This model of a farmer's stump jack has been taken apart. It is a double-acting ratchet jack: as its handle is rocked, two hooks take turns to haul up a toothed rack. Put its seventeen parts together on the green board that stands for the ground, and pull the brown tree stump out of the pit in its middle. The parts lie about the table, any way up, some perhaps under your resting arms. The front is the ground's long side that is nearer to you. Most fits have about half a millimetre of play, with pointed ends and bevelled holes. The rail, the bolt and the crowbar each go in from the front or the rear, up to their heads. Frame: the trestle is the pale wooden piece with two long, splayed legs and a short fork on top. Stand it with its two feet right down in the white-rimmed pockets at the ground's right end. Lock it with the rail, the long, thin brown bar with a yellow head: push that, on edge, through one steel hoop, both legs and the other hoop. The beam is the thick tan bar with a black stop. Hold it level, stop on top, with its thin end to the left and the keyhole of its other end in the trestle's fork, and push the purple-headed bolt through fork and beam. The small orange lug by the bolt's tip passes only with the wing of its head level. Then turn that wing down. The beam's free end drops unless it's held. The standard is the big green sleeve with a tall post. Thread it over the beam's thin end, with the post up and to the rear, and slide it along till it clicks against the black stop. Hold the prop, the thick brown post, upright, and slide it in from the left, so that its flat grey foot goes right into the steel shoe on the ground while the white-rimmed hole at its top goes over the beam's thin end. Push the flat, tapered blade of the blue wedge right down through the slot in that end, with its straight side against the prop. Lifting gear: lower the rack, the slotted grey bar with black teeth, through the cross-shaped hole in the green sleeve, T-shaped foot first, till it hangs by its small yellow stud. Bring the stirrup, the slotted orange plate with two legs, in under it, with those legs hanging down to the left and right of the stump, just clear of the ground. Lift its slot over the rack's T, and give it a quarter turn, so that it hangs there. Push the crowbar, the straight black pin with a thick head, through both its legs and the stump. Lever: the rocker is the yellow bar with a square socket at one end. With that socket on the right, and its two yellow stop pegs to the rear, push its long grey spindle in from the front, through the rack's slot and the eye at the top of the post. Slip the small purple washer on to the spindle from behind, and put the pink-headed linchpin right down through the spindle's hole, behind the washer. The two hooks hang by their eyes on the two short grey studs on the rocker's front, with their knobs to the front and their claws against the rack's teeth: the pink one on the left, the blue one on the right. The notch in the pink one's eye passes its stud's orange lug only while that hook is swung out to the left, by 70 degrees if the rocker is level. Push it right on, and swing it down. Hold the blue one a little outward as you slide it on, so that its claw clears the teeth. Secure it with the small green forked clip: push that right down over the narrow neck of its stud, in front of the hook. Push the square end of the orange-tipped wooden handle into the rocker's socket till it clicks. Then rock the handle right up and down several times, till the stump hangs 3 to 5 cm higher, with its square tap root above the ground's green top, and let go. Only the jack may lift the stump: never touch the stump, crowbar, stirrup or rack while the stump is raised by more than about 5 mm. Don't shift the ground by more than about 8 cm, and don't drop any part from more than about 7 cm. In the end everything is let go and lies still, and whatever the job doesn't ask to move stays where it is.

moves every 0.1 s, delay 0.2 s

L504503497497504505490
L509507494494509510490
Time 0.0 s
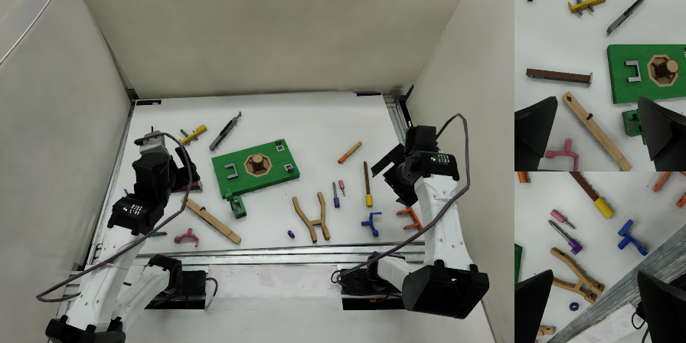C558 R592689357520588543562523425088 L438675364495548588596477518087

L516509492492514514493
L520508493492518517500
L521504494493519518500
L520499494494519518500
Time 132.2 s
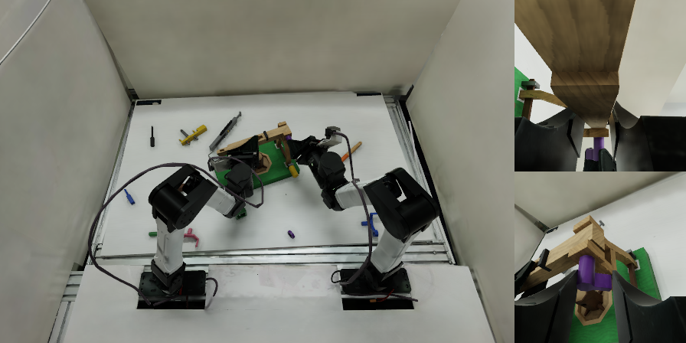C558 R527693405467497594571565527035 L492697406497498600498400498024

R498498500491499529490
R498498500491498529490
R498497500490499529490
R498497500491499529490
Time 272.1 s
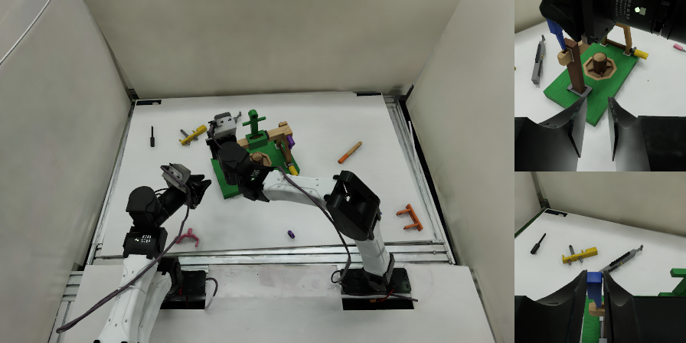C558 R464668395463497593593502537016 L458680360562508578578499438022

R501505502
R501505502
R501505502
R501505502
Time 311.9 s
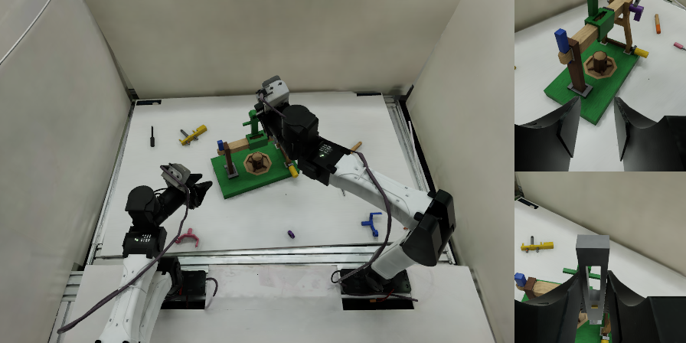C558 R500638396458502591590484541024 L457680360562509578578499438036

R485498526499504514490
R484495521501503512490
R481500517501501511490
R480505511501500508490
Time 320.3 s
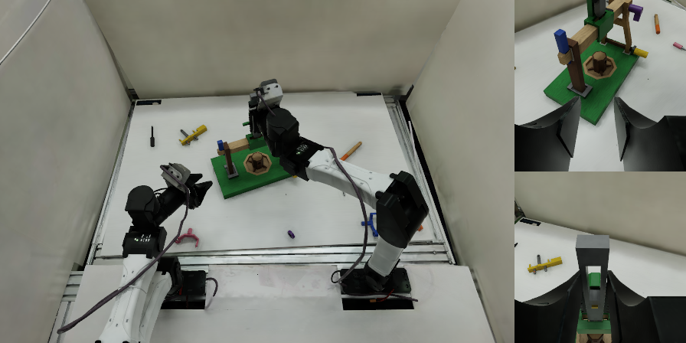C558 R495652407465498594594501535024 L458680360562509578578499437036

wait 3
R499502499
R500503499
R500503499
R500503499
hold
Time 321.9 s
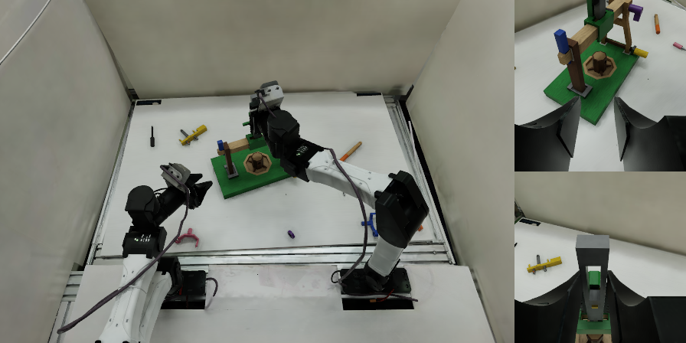C558 R495654407465498594594501535024 L458680360562509578578499437036

R499506499
R498508499
R498508499
R498506499
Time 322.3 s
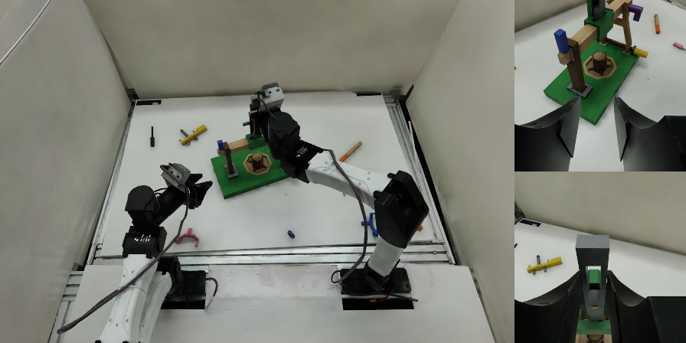C558 R495655407465497594594502535024 L458680360562509578578499437036

R498505499
R498505499
R498505499
R498505499
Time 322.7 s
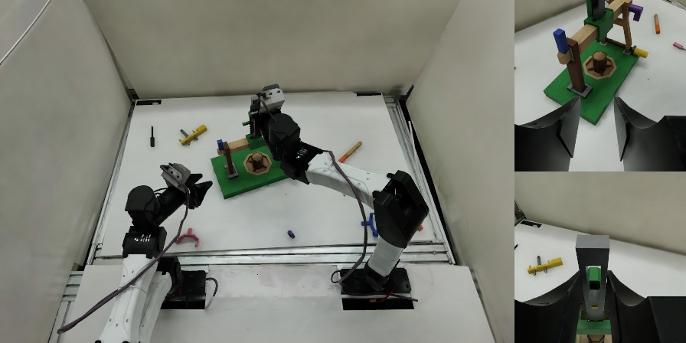C558 R495655406465496594594502535024 L458680360562509578578499437036

R498504499
R498504499
R499504500
R499503500
R499504500
R499503500
R499503500
R499503501
R499503501
R499503501
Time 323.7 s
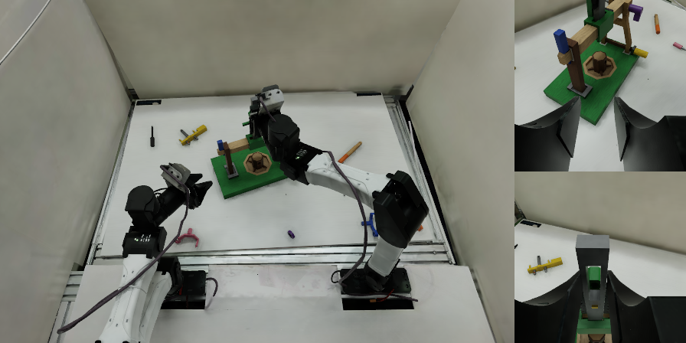C558 R495655406465496594594502535024 L458680360562509578578499437036

R499503501
R499503501
R499503501
R499508501501499501490
R498512501502499502490
R498520501502499502490
R498523502
R498516501502499502490
R498512501
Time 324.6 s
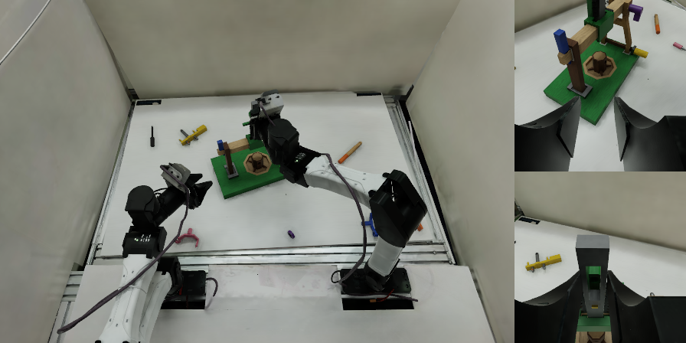C558 R495662406465497594594502535024 L458680360562509578578499437036

R499507501502499502490
R499507500
R499507501
R499507501501499501490
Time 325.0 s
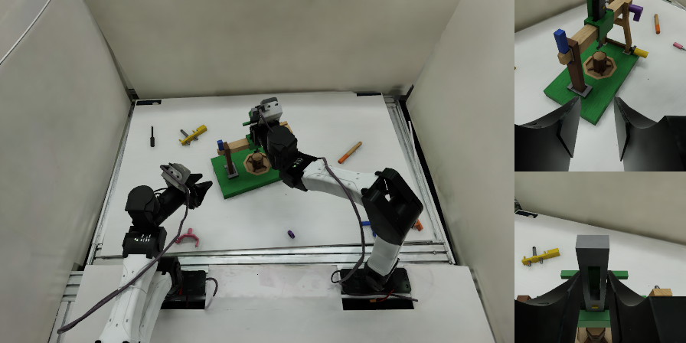C558 R494667406465498594594501535024 L458680360562509578578499437036

R499505501
R499504500
R500505500501499500490
R500507500
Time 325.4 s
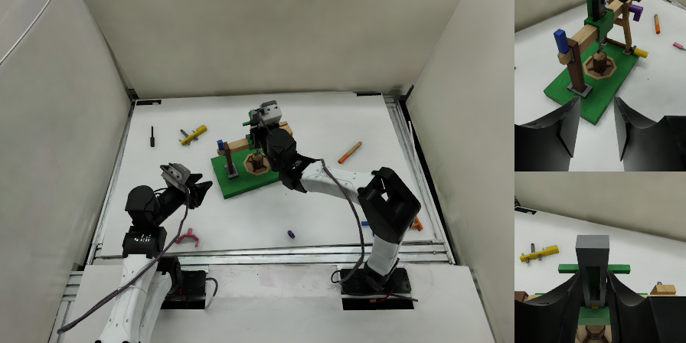C558 R494670407465498594594501535024 L458680360562509578578499437036

R499505500
R499504500
R499502500
hold
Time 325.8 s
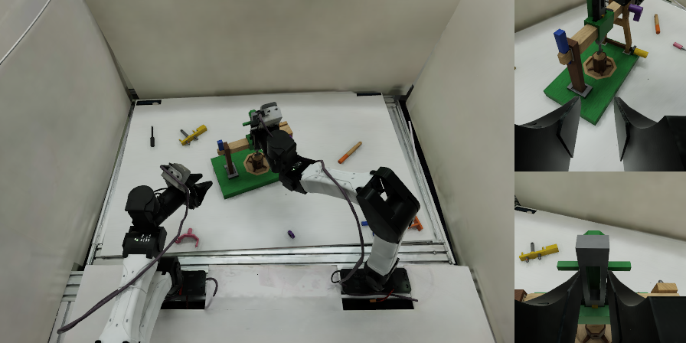C558 R494671406465498594594501535024 L458680360562509578578499437036

hold
hold
hold
hold
hold
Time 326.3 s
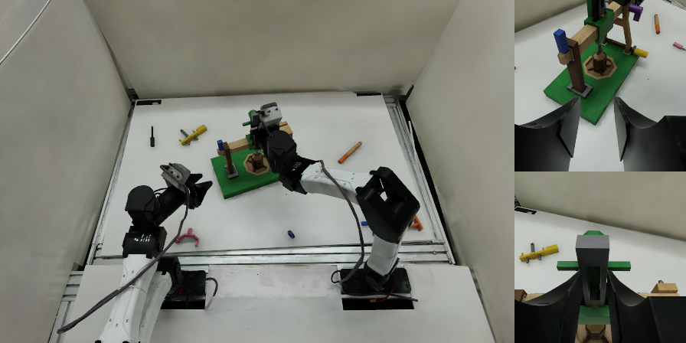C558 R494671406465497594594501535024 L458680360562509578578499437036

hold
hold
hold
hold
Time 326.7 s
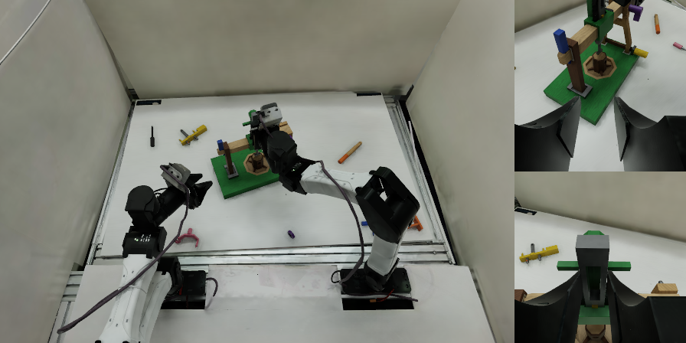C558 R494671406465497593594501535024 L458680360562509578578499437036

R500501500500500500523
R500499500500500500523
R501501500499501499522
R503505500
R507503493497502496500
R511502486496502495500
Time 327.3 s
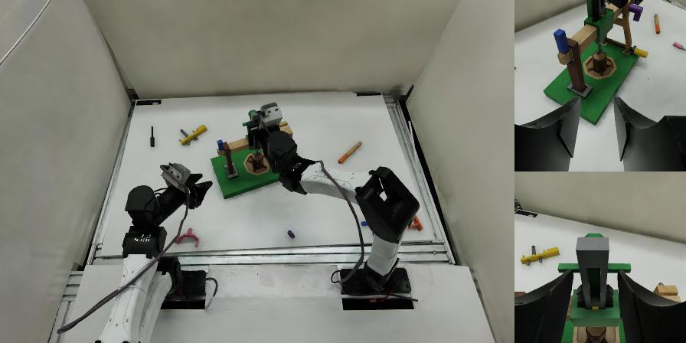C558 R494670406465495593593502535046 L458680360562509578578499437036

R519498475494503492500
R527489465493504490500
R527481470495505492500
R536486478494507489500
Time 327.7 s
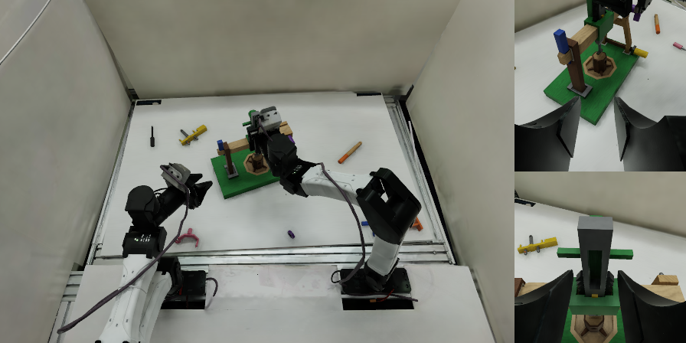C558 R496674402464502593593497536046 L458680360562509578578499437036

R545504487490510485500
R543518491488510483500
R550523490486511481500
R555521489486512480500
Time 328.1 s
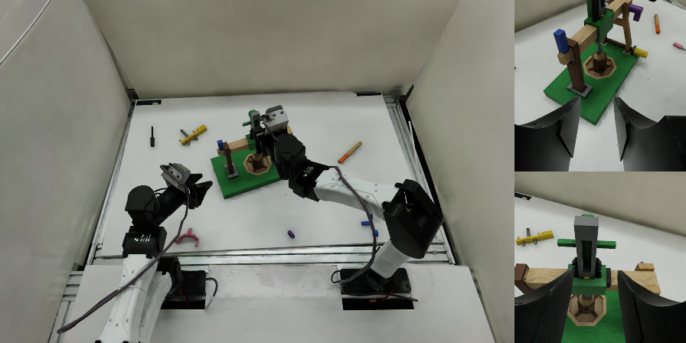C558 R502669396467508594594492534046 L458680360562509578578499437036

R551516490488511483500
R554515488487511482500
R556516486486511482500
R550514487487510484500
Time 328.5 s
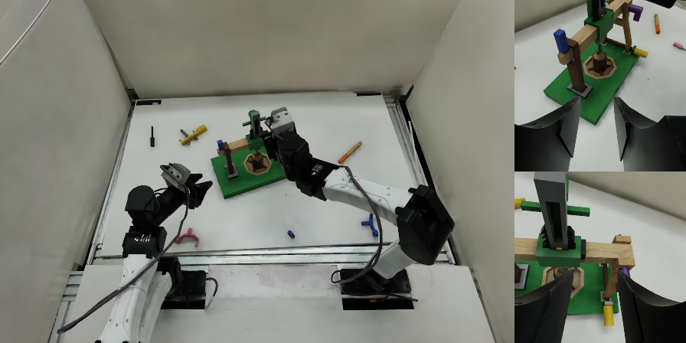C558 R511673394474521594594482530046 L458680360562509578578499437036

R554513486486511484500
R556511485485511483500
R549507487487510486500
R552503486487510486500
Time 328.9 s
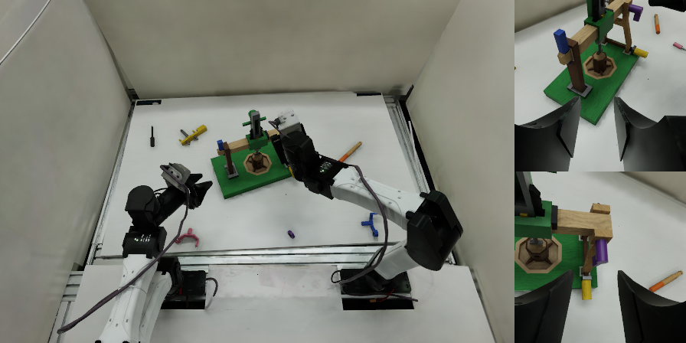C558 R522680392484537592592472528046 L458680360562509578578499437036

R553500485486510487500
R547497486489509489500
R550498485487509489500
R550501482485508489500
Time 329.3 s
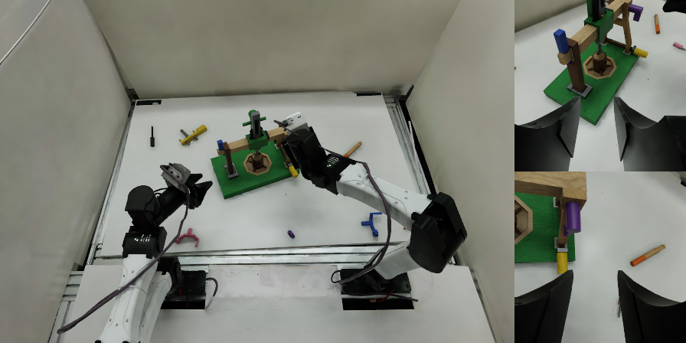C558 R534684390496550587590464525046 L458680360562509578578499437036

R544500484486507491500
R547501483484507491500
R548502481482506491500
R542500482485505492500
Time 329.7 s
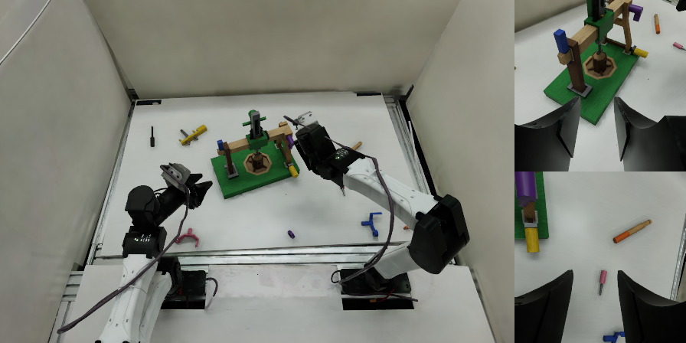C558 R545688388505560580588460524046 L458680360562509578578499437036

R545503481483506492500
R545507479481505492500
R539505481483504493500
R543507481481505494500
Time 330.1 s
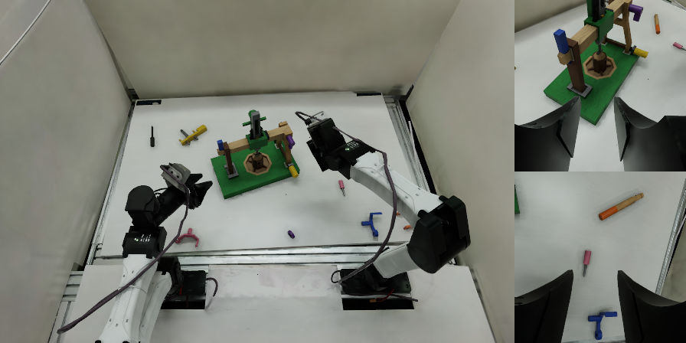C558 R556690386513570570587458526046 L458680360562509578578499437036

R544511479478505494500
R539510481480504495500
R542511480479505495500
R542511478478504496500
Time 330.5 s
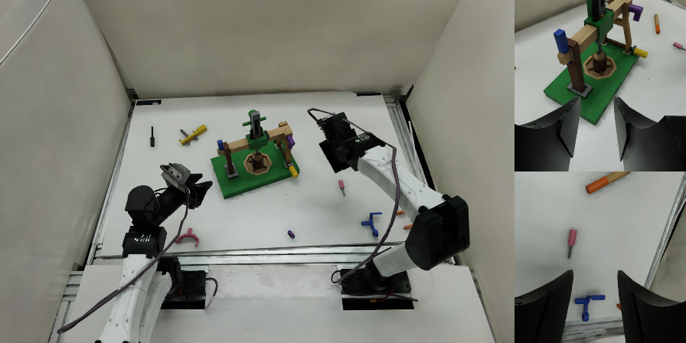C558 R568694384519579558587459527046 L458680360562509578578499437036

R537508480480504497500
R540509479479505498500
R541510477478504499500
R536508478479504499500
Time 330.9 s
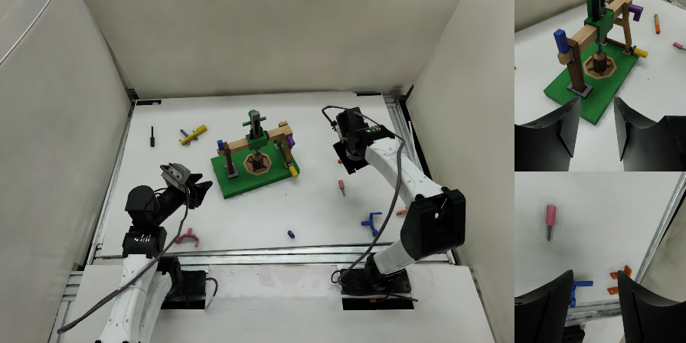C558 R579699382523587544588462528046 L458680360562509578578499437036

R539510476478504500500
R539511476477504501500
R534509476479504502500
R537510476478505503500
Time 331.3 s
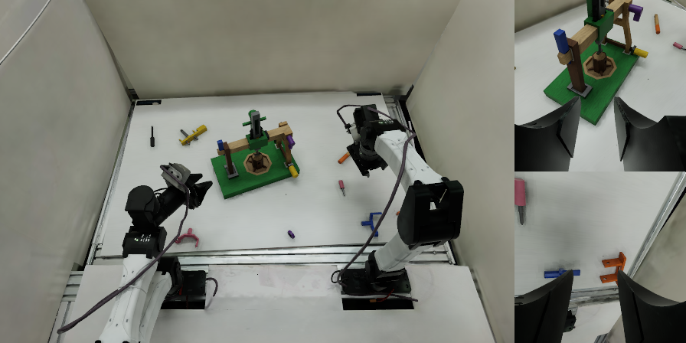C558 R590704380524593528590468530046 L458680360562509578578499437036

R537510474478504504500
R533507476479504504500
R535510475479504506500
R535511475479505507500
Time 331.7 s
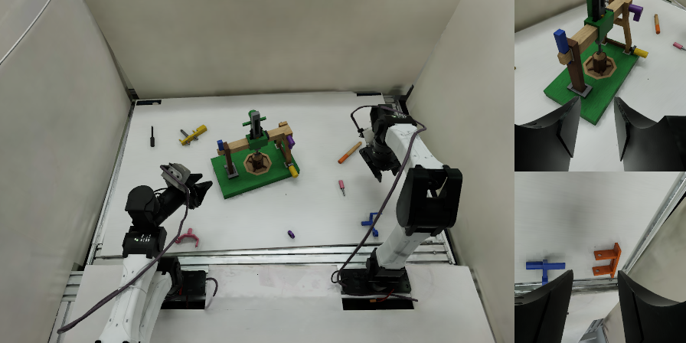C558 R602710377523597511592475529046 L458680360562509578578499437036

R532510476480504507500
R532513478482505507500
R527513480484505506500
R524512482486504506500
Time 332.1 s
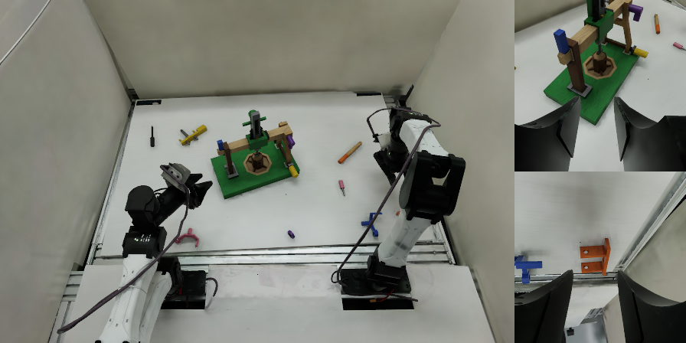C558 R614717375517598496595484526046 L458680360562509578578499437036

R520509484488504505500
R514503485490503504500
R508501483491502504500
R503500481491502503500
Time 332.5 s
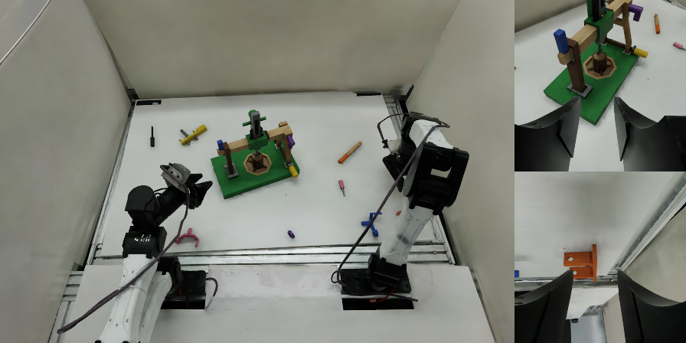C558 R621724374513598488597490523046 L458680360562509578578499437036

R501500480491502503500
R501502479491502503500
R500503477491502503500
R499504476490502503500
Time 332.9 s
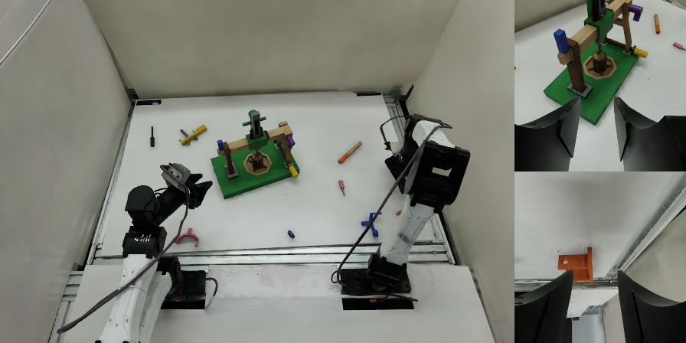C558 R622726374512598487597491522046 L458680360562509578578499437036

R499504475490502504500
R498503476490502503500
R498501478491501503500
R497498479491501503500
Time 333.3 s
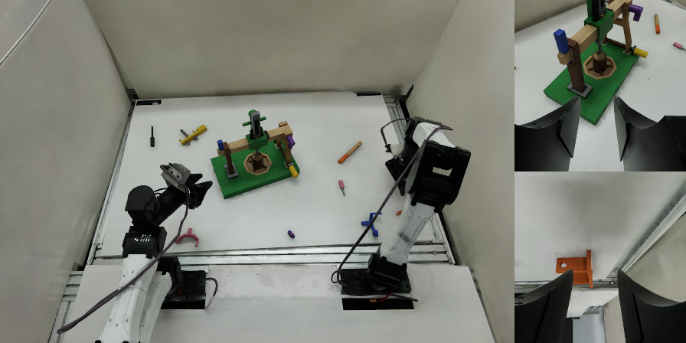C558 R623728372512598486597492522046 L458680360562509578578499437036

R498497480491501503500
R497496480491501503500
R497496480491502503500
R497495480492502503500
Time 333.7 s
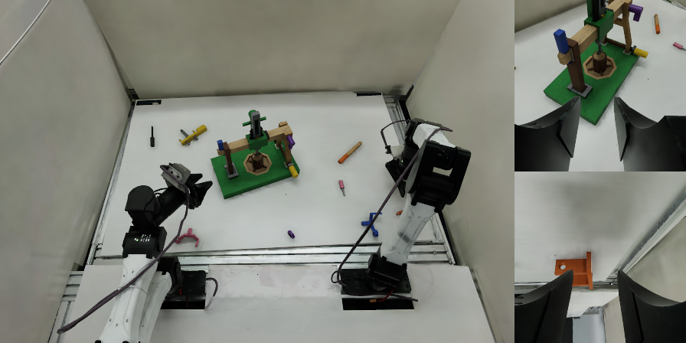C558 R623729372511598485597492522046 L458680360562509578578499437036

R497495482492502502500
R497496484493501502500
R496496487494500502500
R497497491496500501500
R498498494
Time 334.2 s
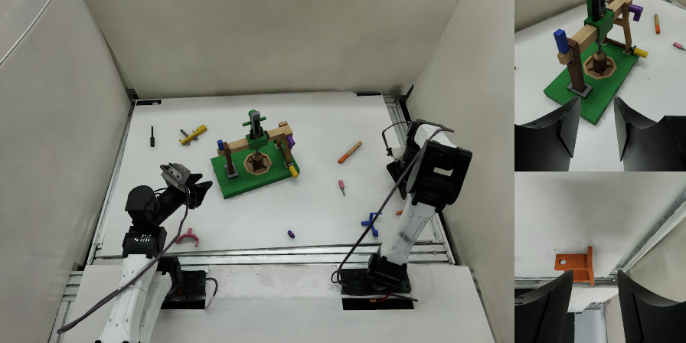C558 R623728369509598481598495521046 L458680360562509578578499437036

R499499497
hold
hold
hold
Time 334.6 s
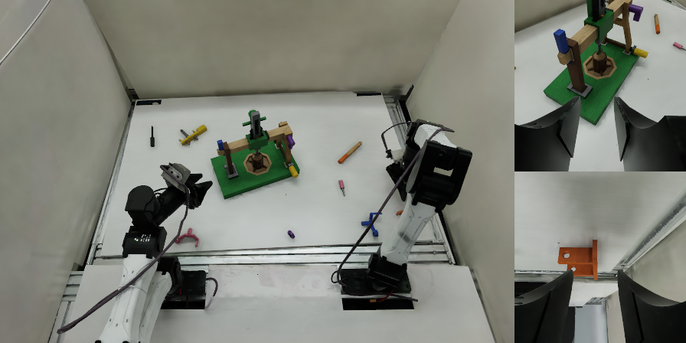C558 R622728367508597478598496522046 L458680360562509578578499437036

R501499502
R501499502
R501499502
R502499502
R502499502
R502499501
R503508502502500499482
R505515502503500498482
R505517501503500498486
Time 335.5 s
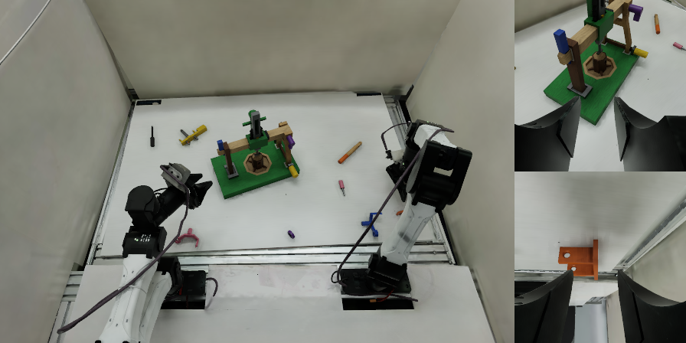C558 R622728367509597478598496522042 L458680360562509578578499437036

R505517499
R505515499
R504514498
R504512498501499500500
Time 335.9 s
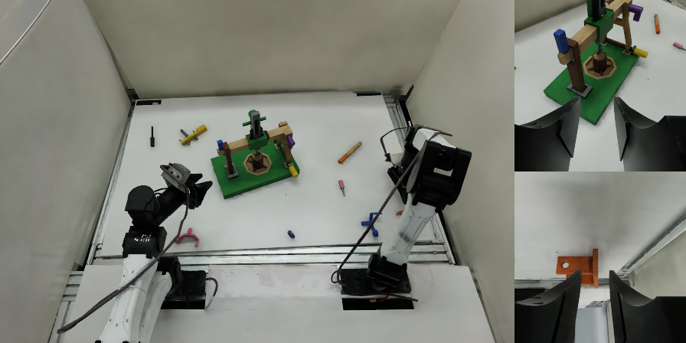C558 R623733365509597479598495521028 L458680360562509578578499437036

R504509499
R504508498500499500500
R503510497
R502510495499500501500
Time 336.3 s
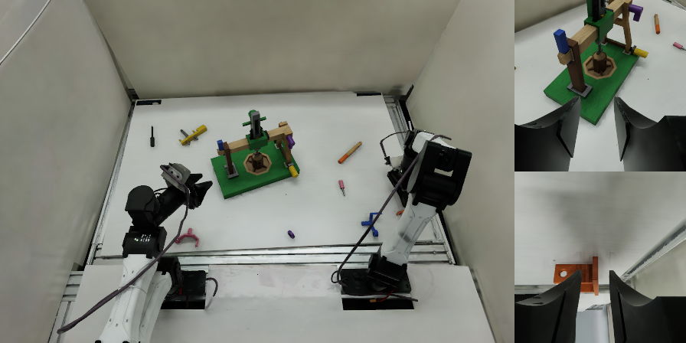C558 R623735364510597479598495521028 L458680360562509578578499437036

R501508496
R502506498
R501506499
R501505500
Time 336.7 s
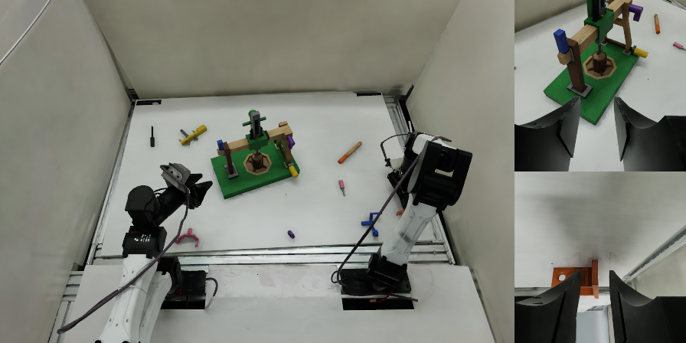C558 R623736363509597479598495520028 L458680360562509578578499437036

R500505499
R500505499
R500505499
R500504499
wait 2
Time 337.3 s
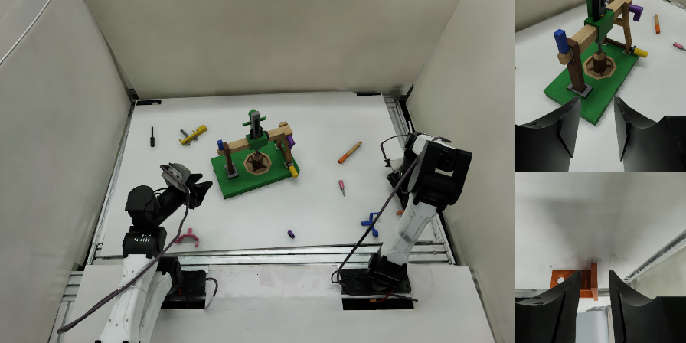C558 R624737363509597478598495521028 L458680360562509578578499437036

hold
hold
hold
hold
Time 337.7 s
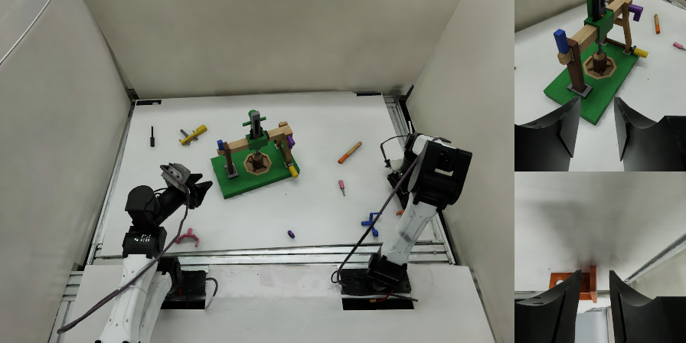C558 R624738363509597479598495521028 L458680360562509578578499437036

R500500500500500500472
R500500500500500500472
R500500500500500500482
R500500500500500500495
R499499498499500500495
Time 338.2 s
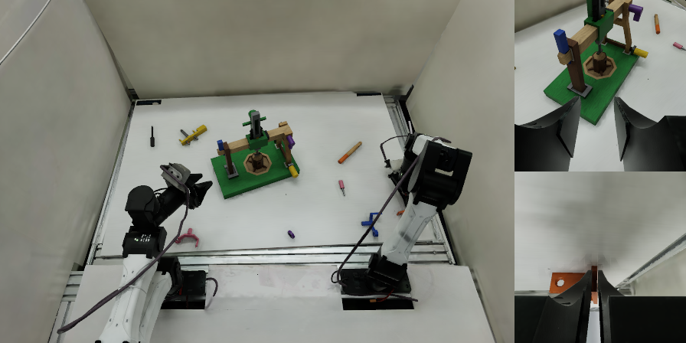C558 R624738363509597479598495521006 L458680360562509578578499437036

R498498496498500501495
R498490495
R498483494
R499473500500499499495
R501464507503497496495
R490459509508491492495
R480455508511485489495
